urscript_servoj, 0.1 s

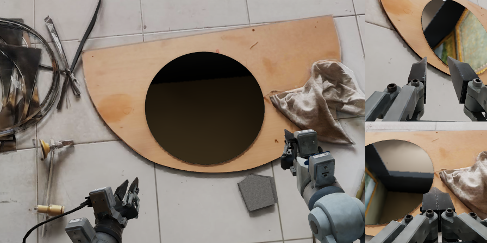R joints -80 71 18 105 19 -31 8, 463 -193 183, 76 11 -64, 16 -99 1, 0. L joints 97 -75 -26 -109 -40 21 -3, 368 169 165, 76 -25 -60, 6 -89 44, 25. Camera 134 63 1331, 31 -2 -95, -5 -100 0
servoj([-1.3946, 1.2349, 0.3110, 1.8298, 0.3347, -0.5470, 0.1374]) # right
rq_move(255) # right
servoj([1.6880, -1.3067, -0.4472, -1.8985, -0.7038, 0.3666, -0.0610]) # left
rq_move(193) # left

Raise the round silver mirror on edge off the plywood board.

servoj([-1.3240, 1.2236, 0.2788, 1.7681, 0.3547, -0.5552, 0.1459]) # right
servoj([1.6527, -1.2969, -0.4372, -1.8570, -0.7676, 0.3626, -0.0650]) # left
rq_move(195) # left
